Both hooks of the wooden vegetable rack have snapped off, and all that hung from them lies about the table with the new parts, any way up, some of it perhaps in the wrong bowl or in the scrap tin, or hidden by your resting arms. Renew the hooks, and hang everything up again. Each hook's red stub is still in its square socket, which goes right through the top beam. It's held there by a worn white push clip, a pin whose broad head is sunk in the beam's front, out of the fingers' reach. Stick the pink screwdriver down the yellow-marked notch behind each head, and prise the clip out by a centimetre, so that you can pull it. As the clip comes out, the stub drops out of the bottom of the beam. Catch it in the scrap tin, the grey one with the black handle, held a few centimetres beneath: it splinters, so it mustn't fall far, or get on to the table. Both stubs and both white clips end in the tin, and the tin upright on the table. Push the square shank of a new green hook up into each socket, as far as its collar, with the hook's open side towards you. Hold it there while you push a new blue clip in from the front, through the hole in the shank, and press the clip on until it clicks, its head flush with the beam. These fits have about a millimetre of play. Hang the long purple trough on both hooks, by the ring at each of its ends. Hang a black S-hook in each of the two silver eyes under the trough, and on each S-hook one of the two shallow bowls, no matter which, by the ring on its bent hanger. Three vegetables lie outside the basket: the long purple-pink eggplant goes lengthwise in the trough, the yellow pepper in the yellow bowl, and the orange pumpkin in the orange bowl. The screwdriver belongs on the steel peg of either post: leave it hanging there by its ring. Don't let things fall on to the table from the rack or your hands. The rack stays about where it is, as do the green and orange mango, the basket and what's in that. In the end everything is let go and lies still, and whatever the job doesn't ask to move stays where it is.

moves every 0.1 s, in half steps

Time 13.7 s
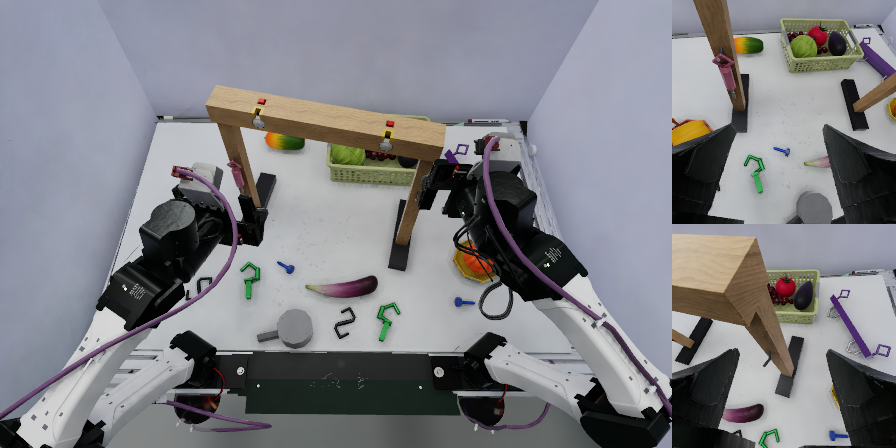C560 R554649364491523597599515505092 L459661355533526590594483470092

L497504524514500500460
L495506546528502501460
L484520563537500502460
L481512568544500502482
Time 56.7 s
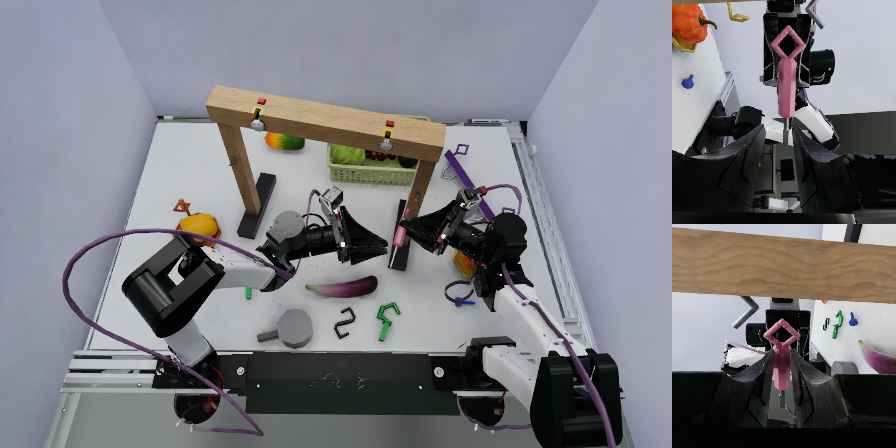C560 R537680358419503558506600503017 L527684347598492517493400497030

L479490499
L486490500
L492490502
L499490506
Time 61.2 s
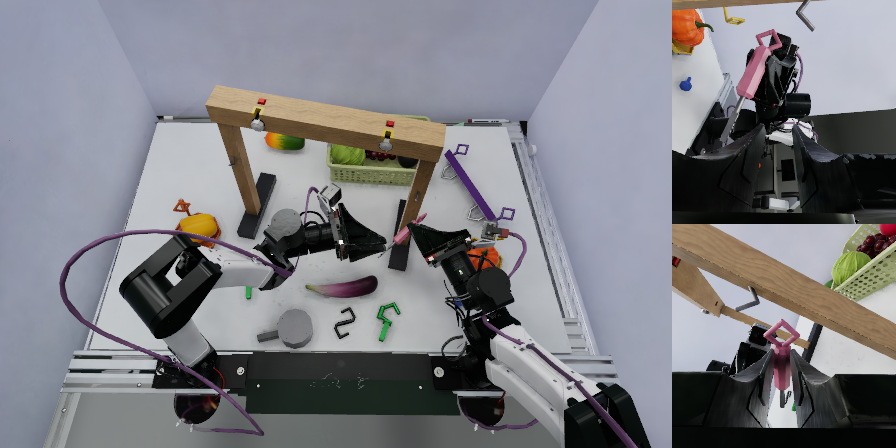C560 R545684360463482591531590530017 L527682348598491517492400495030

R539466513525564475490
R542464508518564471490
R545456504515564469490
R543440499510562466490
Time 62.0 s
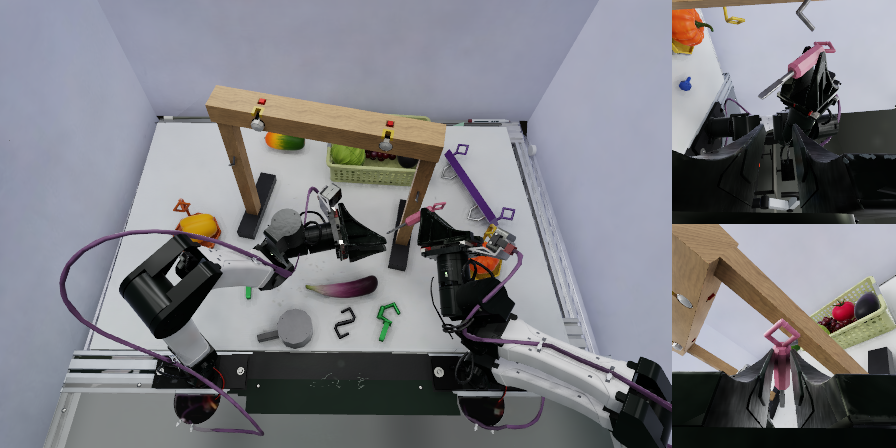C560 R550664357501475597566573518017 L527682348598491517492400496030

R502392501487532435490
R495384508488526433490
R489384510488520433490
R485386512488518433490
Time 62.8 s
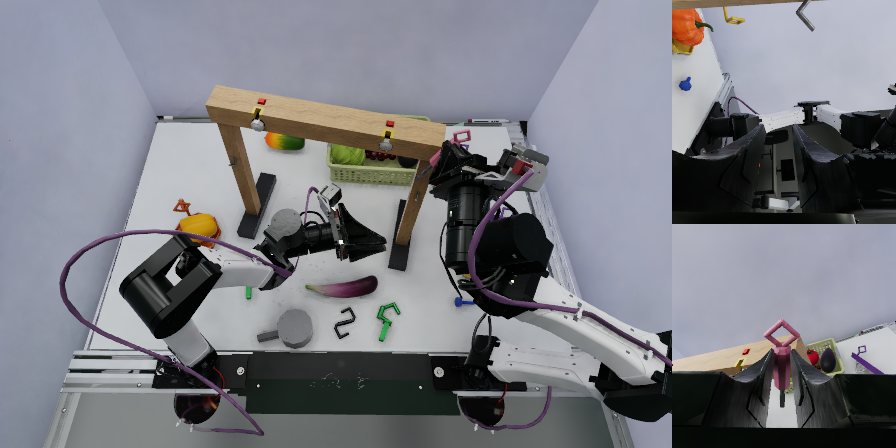C560 R548617359513476596592540497017 L527682348598491517492400496030

R446388530484520438490
R425404545485522441490
R409420554484524443490
R411462555486520451490
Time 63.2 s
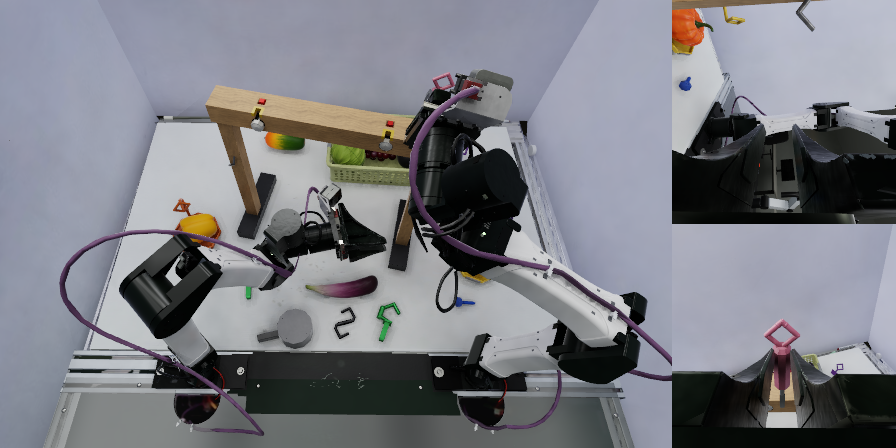C560 R537600367520478595597519484017 L527682348598491517492400496030

R429486545489516460490
R454500532492510471490
R470490521496506483490
R477484518501504491490
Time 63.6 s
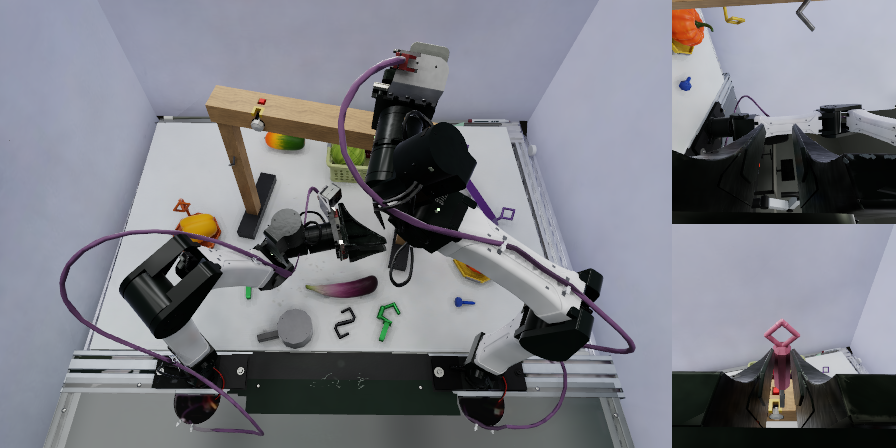C560 R528599372523479595597506478018 L527682348598491517492400496030

R482488514501502491490
R482504514500500493490
R484512514500500493490
R487514513
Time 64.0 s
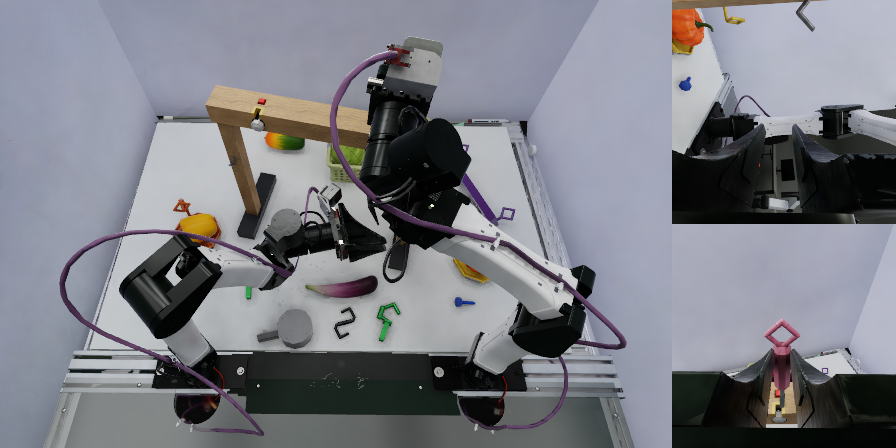C560 R527599373523479595597505477018 L527682348598491517492400496030

R487520513
R485528517500498493490
R488524516498498492490
R491514511499498494490
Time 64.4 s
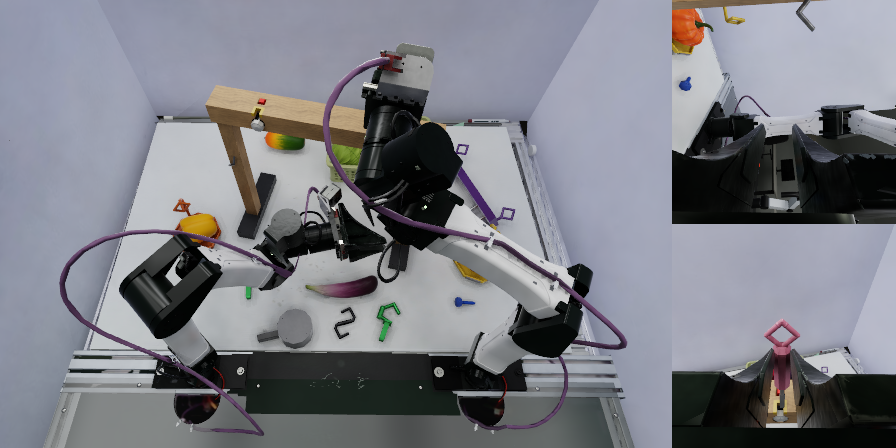C560 R526602374524480595597503476018 L527682348598491517492400496030

R495504508
R493504507
R493504507
R493504507
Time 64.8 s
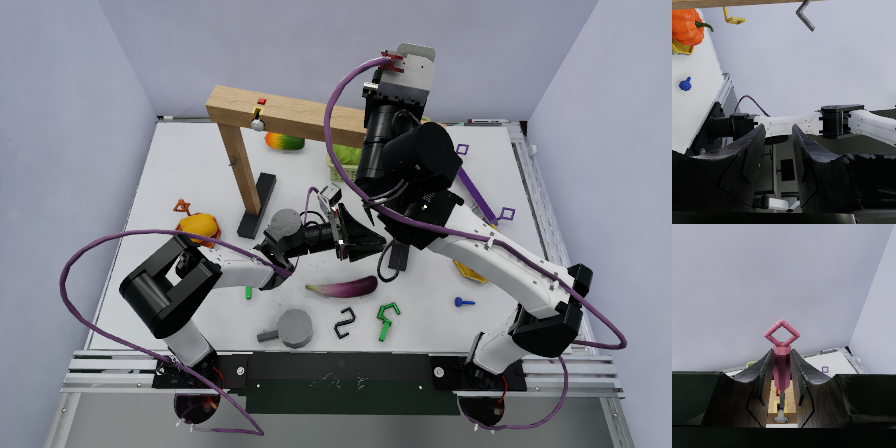C560 R527602374524480595597504476018 L527682348598491517492400496030

R493504507
R493504507
R494504506
R492502505
R491500504
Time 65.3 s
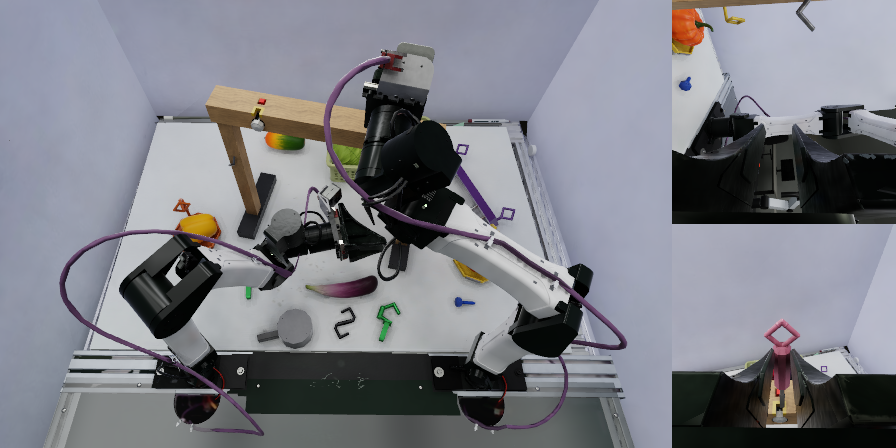C560 R527602375524480595597503476018 L527682348598491517492400496030

R492500502
R492500502
R492498502
R492498502
R492498502
R492498502
R492498502
R492500502
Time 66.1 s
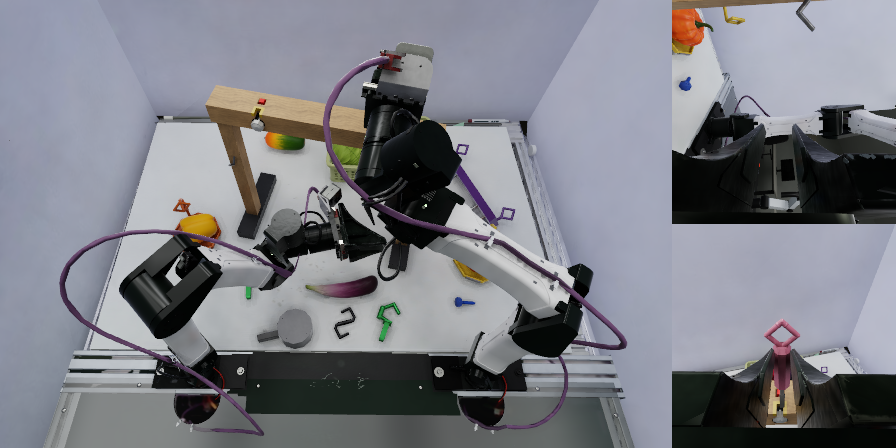C560 R526602375523480595597503477018 L527682348598491517492400496030

R494500501
R494500501
R496502502
R497502501
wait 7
R496504500
R493508500501498498490
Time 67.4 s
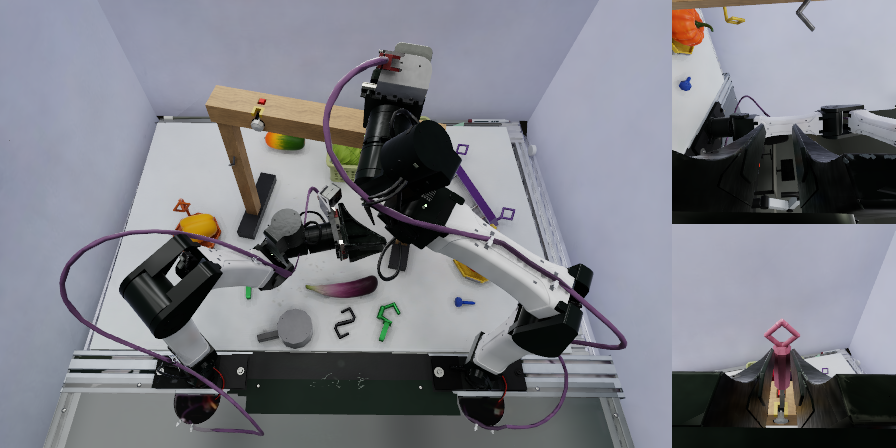C560 R526602375522479595597502478018 L527682348598491517492400496030

R493508500
R496504500
R502494497
R503492495
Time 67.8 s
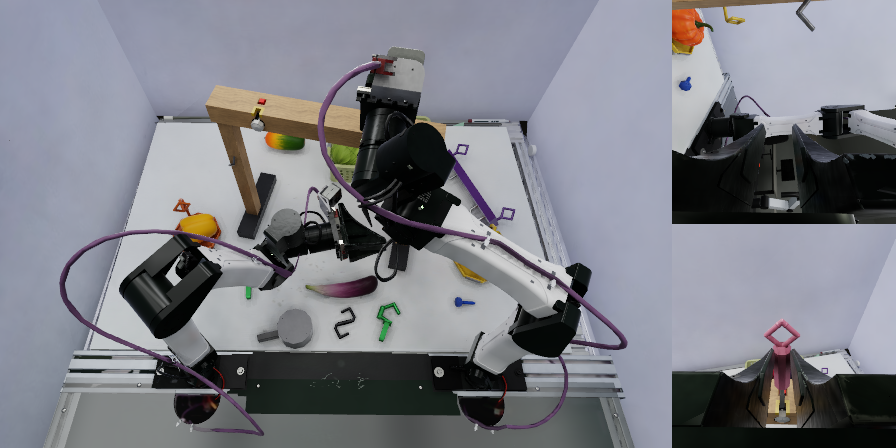C560 R525604375521479595598500478018 L527682348598491517492400496030

R503492495
R503492495
R505492496
R505492496
R505492496
R503494495
R503492495
R505494496
R505494496
R505494496
R505494496
R504494498
R504494498
R505494496
R503494495
R502494497
R502494497
R505494496
R505494496
R504494498
R504494498
R504494498
R503494495
R503494495
R503494495
R504496498
R504496498
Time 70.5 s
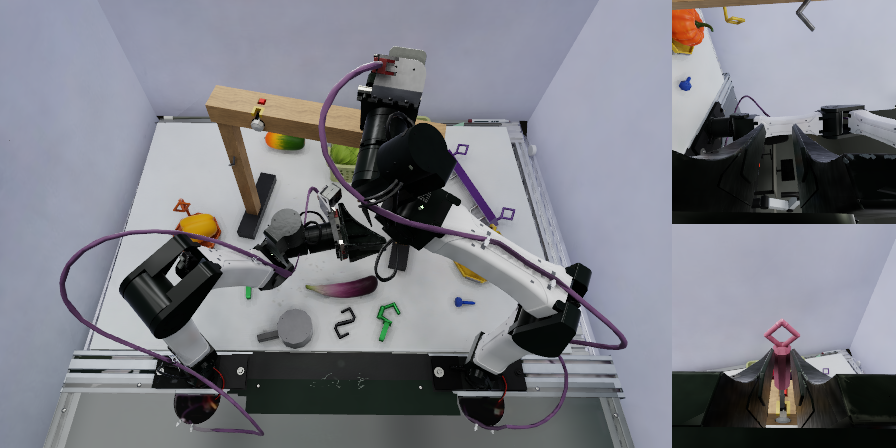C560 R525604375522479595598501478018 L527682348598491517492400496030

R504498498
R504498498
R504498498
R505496496
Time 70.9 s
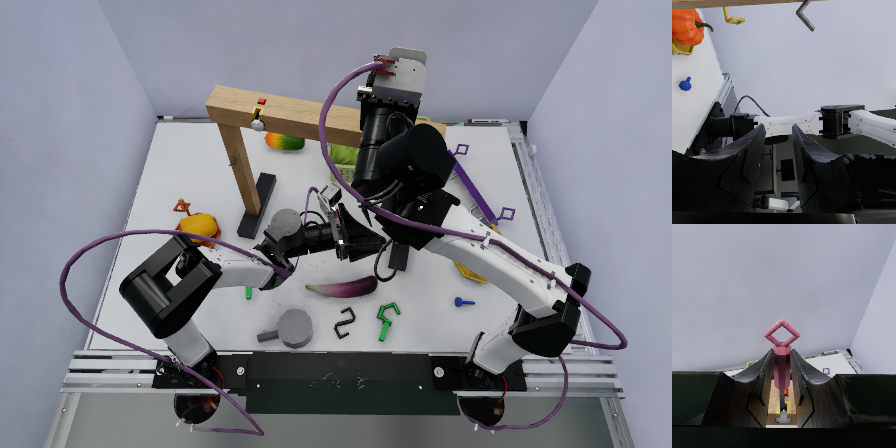C560 R525604375522479595598501478018 L527682348598491517492400496030

R505496496
R505496496
R505496496
R505496496
R505496496
R507496497
R506496499
R506496499
R505496496
R505496496
R505496496
R505496496
R505496496
R507496497
R507496497
R507494497
R505494496
R505494496
R505494496
R507494497
R507494497
R507494497
R505494496
R505494496
R505496496
R507496497
R507496497
R507496497
R505496496
R505496496
R505496496
R507496497
R507496497
R506498499
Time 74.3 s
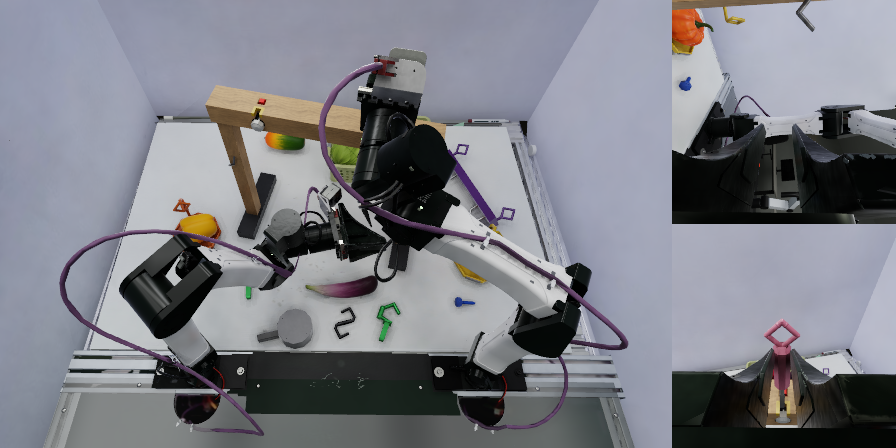C560 R525604375522479595598501478018 L527682348598491517492400496030

R504498498
hold
hold
R504498498
R503498499
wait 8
R503508499
R502516501501500503490
R500516500
R500516504
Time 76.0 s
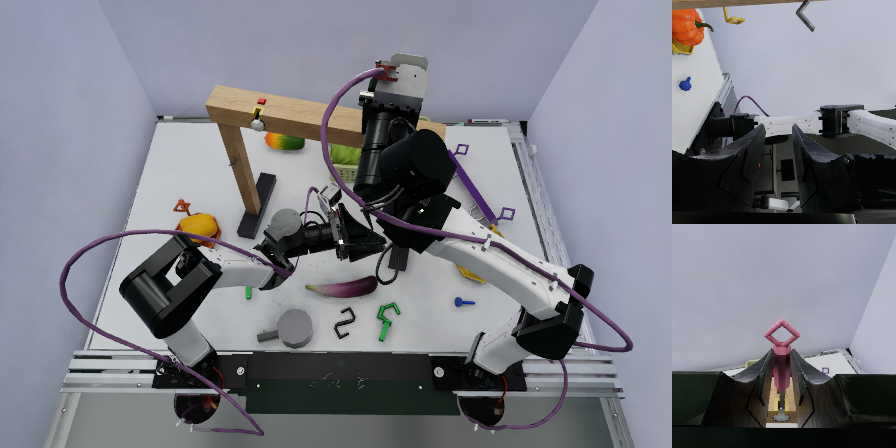C560 R526605375522479595598501478018 L527682348598491517492400496030

R500516507
R501516510
R500518507
R500516507
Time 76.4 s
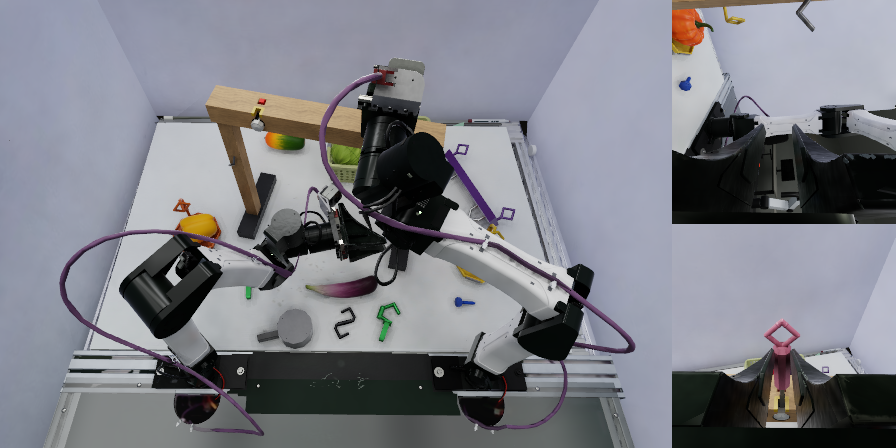C560 R526607375521479595598501478018 L527682348598491517492400496030

R501520506501498503490
R500520507
R497520508
R496520510
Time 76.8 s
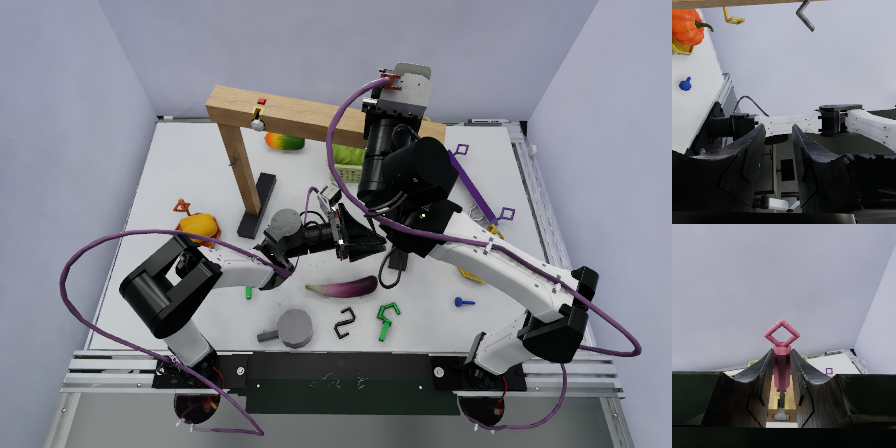C560 R526607375520477595598503480018 L527682348598491517492400496030

R496520510495504497490
R496520510495504497490
R496520510495504497490
R496520510495504497490
R496520510495504497490
R496520510
R495518508
R496516507
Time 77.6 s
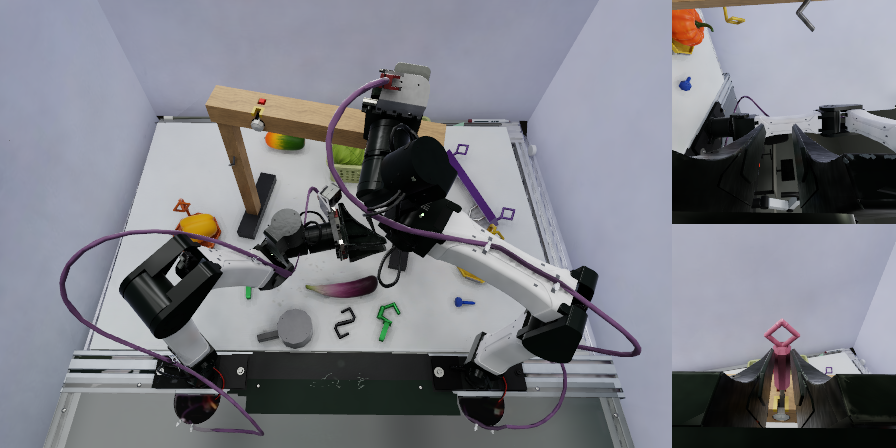C560 R526609376521478595598503479018 L527682348598491517492400496030

R494512506
R496508502
R496506502
R496506502
R496504502
R496504502
R496504502
R496504502
R496504502
R496504502
R496504502
R496504502
R495504504497500498507
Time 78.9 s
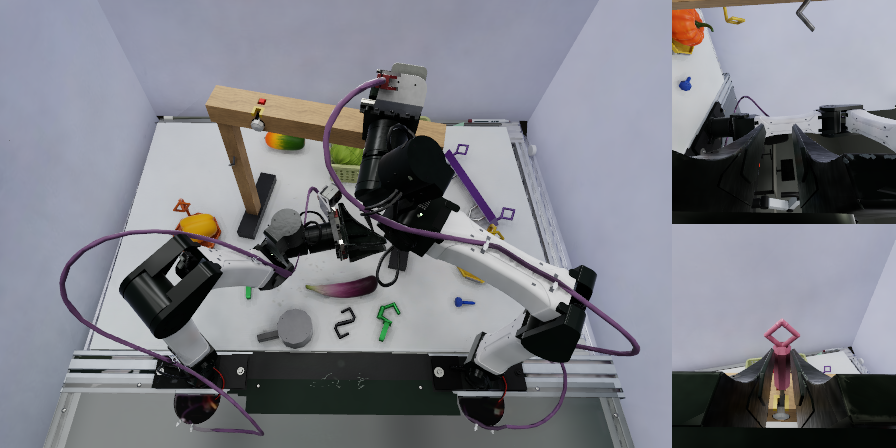C560 R526609376521479595598502479018 L527682348598491517492400496030

R493502507494500499500
R494502510494500499500
R495502508493498500500
R496502510
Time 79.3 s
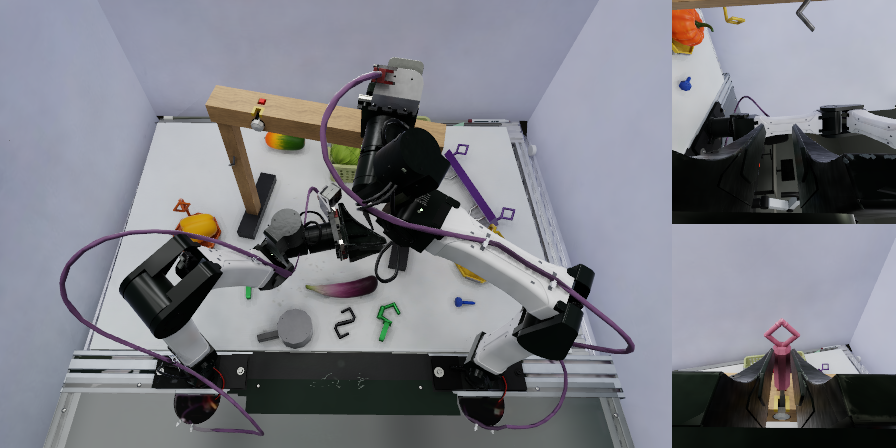C560 R526609377522482596597501478018 L527682348598491517492400496030

R497502508494498501500
R497502508
R496504510494498501500
R499504509
